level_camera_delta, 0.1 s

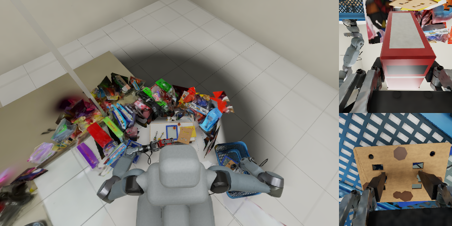R 597 1615 241, 0 100 0, -67 0 74, 62. L -53 1376 431, 95 9 30, -30 0 95, 50. Camera 1647, 0 88 47, 100 1 0

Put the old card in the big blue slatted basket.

R500500500501500500513 L500500500500500500459
